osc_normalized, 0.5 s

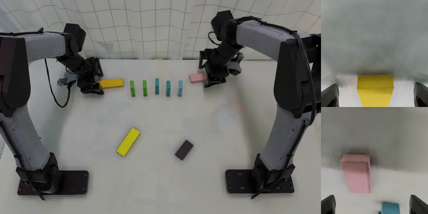R 363 -172 54, 2 27 -96, -99 -16 -6, 76. L 352 211 17, 4 -34 -94, 99 12 0, 76. Camera -91 4 738, 43 -2 -90, -1 -100 2

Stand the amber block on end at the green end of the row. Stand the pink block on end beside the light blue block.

[0.034, 0.021, -0.145, 0.003, 0.013, -0.005, -0.56, 0.000, 0.000, 0.000, 0.000, 0.000, 0.000, -0.55]
